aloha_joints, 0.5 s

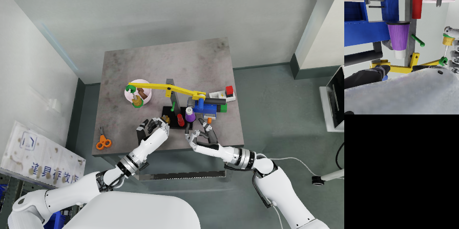R joints -38 -37 43 -85 142 35 -44, 477 -54 152, 88 47 5, -47 88 1, 34, tips -39 123 190, -45 174 208, -50 121 152, -70 125 143, -91 130 136. L joints -48 44 -68 -116 -132 2 -25, 501 97 111, 95 15 -26, 16 -99 2, 42, tips 21 90 202, 22 167 214, 33 118 159, 55 122 155, 77 127 151. Camera 123 -129 908, 44 18 -88, 9 -98 -15
[-0.833, 0.765, -1.181, -2.021, -2.295, 0.038, -0.431, 0.42, 0.021, 0.090, 0.202, 0.022, 0.167, 0.214, 0.033, 0.118, 0.159, 0.055, 0.122, 0.155, 0.077, 0.127, 0.151, -0.658, -0.637, 0.750, -1.481, 2.483, 0.617, -0.768, 0.36, -0.039, 0.123, 0.190, -0.045, 0.174, 0.208, -0.050, 0.121, 0.152, -0.070, 0.125, 0.143, -0.091, 0.130, 0.136]

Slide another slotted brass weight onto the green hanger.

[-0.832, 0.751, -1.222, -1.843, -2.263, 0.155, -0.160, 0.41, 0.021, 0.091, 0.202, 0.022, 0.166, 0.214, 0.033, 0.118, 0.159, 0.055, 0.122, 0.155, 0.077, 0.127, 0.151, -0.658, -0.637, 0.750, -1.481, 2.483, 0.617, -0.768, 0.39, -0.039, 0.123, 0.190, -0.045, 0.174, 0.208, -0.050, 0.121, 0.152, -0.070, 0.125, 0.143, -0.091, 0.130, 0.136]
